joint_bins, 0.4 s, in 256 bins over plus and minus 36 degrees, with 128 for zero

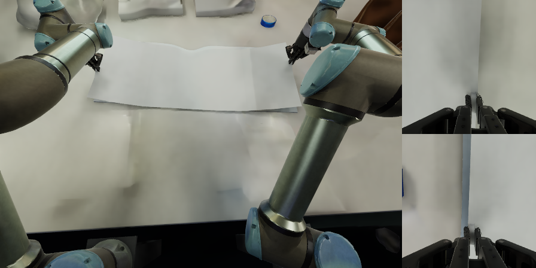R joints 66 -41 59 -115 -88 -18, 815 -501 88, 13 0 -99, 7 100 1, 9. L joints 92 -45 65 -119 -92 7, 800 459 87, 14 -1 -99, 8 100 0, 9. Camera 81 24 743, 46 -5 -89, -6 -100 3

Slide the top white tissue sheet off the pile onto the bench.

128 118 136 130 128 128 1 128 118 136 130 128 128 0
